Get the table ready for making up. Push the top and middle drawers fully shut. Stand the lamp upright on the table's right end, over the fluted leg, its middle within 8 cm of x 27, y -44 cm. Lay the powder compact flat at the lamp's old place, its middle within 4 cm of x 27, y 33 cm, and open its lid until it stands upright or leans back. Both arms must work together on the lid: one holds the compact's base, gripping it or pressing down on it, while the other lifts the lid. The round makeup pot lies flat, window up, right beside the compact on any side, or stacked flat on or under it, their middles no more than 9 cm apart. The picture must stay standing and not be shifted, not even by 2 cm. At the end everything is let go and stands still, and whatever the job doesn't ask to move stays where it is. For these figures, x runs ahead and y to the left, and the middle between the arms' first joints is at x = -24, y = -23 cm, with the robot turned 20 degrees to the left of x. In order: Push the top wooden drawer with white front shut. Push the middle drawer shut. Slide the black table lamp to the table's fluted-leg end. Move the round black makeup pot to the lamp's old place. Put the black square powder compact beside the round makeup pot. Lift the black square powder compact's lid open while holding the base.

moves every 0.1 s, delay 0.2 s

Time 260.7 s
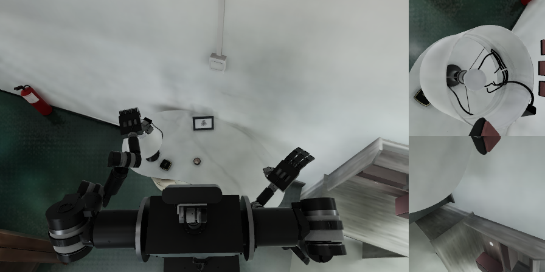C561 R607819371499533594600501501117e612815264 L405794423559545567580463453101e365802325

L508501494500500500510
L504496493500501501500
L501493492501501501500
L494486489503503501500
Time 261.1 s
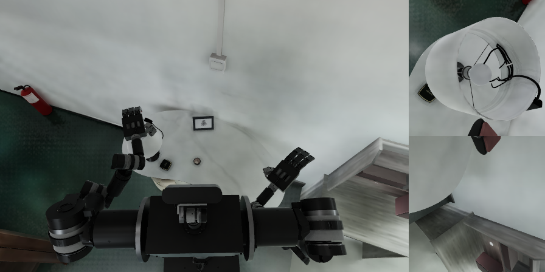C561 R607819371499533594600501501117e612815264 L409794420559545566580464453117e367803324

L489480485503504501500
L477482486502506500500
L467486487501508500500e446490494
L456499488500508501500e431488482
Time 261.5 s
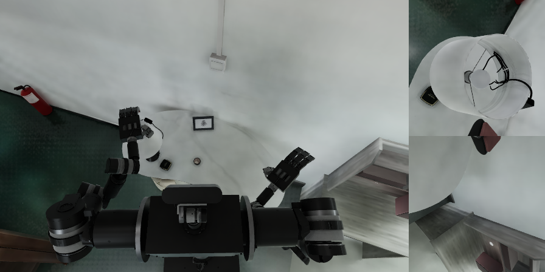C561 R607819371499533594600501501117e612815264 L404787415564543564577466446117e358802321

L449510490499508501500
L444519488498508501500
L442523488498509501500
L442526489497508501500
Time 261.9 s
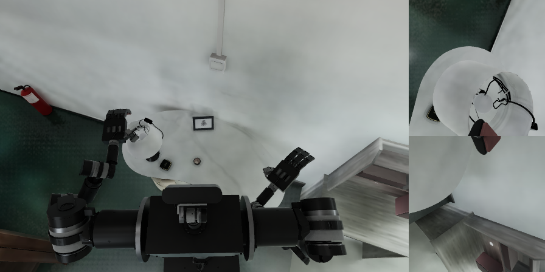C561 R607819371499533594600501501117e612815264 L385789409572543554568466435117e329795308

L444528489497507501500
L452534491498506501494
L459541492498505502494
L471548494498504501490
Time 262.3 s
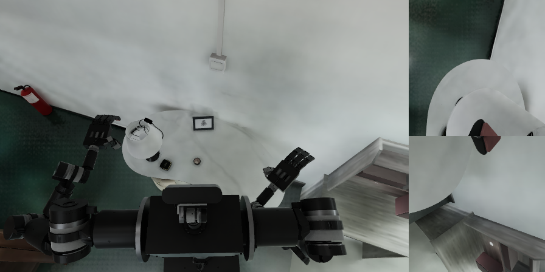C561 R607819371499533594600501501117e612815264 L365798405578545544561465429114e307784286

L479554497498503500489
L485559499499502501489
L488560500499502501487
L492561500499502500491
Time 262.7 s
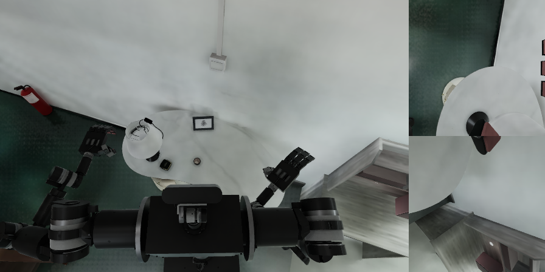C561 R607819371499533594600501501117e612815264 L353819404580546539556465425093e303780274

L492559501499501500490
L496558501499500499496
L498557502500499500493
L499557502499499500493
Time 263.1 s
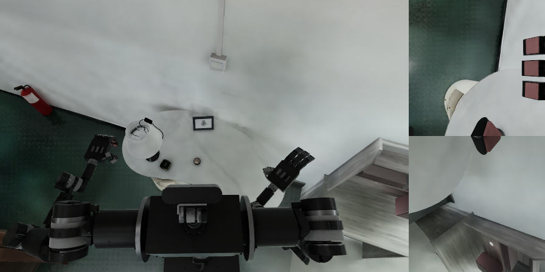C561 R607819371499533594600501501117e612815264 L349845405581546536555465424074e311789272

L502555502499499499492
L508545505
L514537507
L523523511
